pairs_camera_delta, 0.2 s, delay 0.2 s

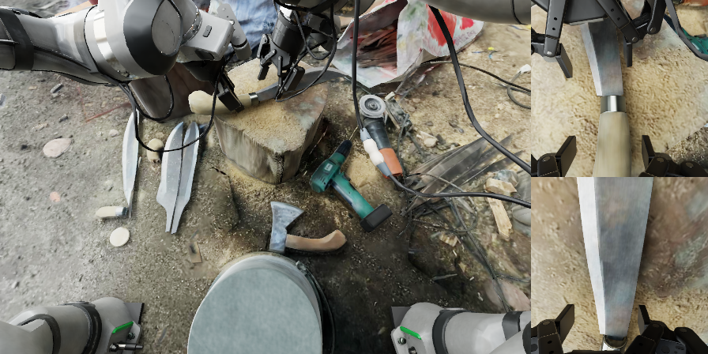R 9 -229 659, -33 56 76, 53 78 -34, 71. L -73 -192 627, 35 29 89, 35 84 -41, 71. Camera 711, 0 -43 -90

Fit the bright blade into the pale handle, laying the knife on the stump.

R: position x=+25 y=-44 z=-62 rotation rx=-0.4 ry=+0.3 rz=-0.7 grip=+19 | L: position x=-32 y=-24 z=-72 rotation rx=-0.4 ry=-1.3 rz=+0.1 grip=+18
